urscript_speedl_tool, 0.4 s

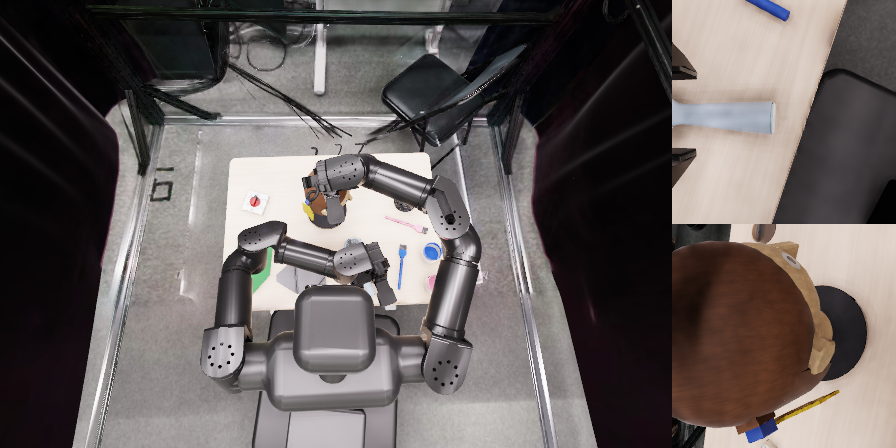R -26 1031 517, -9 90 43, -97 1 -23, 105. L 118 1201 245, 0 100 -2, -94 0 -34, 50. Camera 1270, 1 94 33, 100 -1 0

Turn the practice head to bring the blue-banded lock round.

speedl(in_tool([0.001, 0.007, -0.001, -0.32, 0.00, -0.65]), a=5) # right
rq_move(10) # right
speedl(in_tool([0.000, 0.000, 0.000, 0.00, 0.00, 0.00]), a=5) # left
rq_move(133) # left
